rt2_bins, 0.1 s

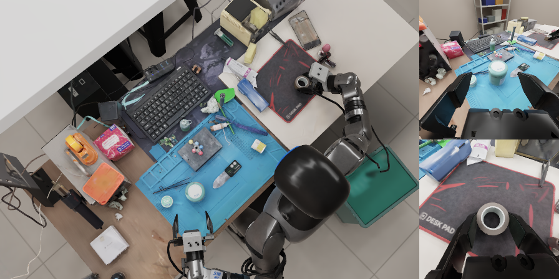R 234 -343 29, 67 36 -65, 47 -88 -1, 49. L 154 239 128, 76 -57 -32, -60 -80 -1, 81. Camera 122 203 1201, 15 -15 -98, -68 -73 0

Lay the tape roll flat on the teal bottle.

0 130 138 139 130 126 132 234 128 128 128 128 128 128 0
